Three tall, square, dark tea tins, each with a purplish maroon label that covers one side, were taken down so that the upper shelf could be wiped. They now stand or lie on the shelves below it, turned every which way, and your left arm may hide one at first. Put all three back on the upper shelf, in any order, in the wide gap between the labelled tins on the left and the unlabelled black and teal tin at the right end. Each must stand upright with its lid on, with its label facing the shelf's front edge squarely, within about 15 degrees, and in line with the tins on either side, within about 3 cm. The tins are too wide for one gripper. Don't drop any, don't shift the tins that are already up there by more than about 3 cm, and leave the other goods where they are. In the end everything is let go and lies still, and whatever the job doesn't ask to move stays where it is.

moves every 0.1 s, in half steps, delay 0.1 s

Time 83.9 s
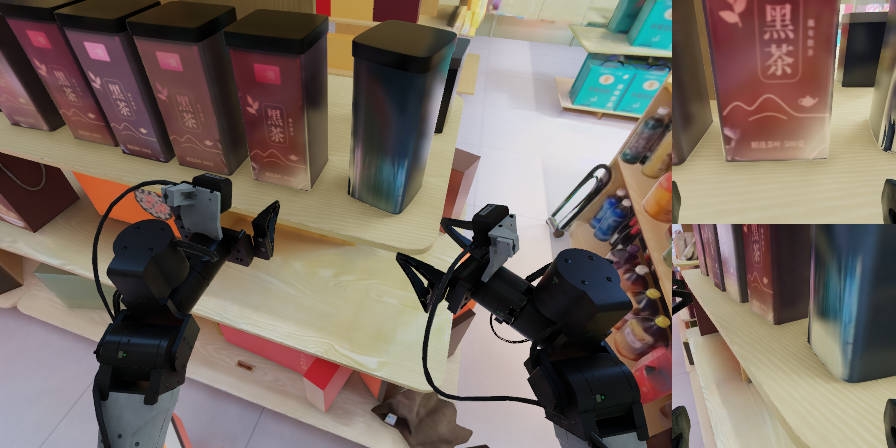C545 R525592339433500574574500567098 L461589355534498594594502466097

done
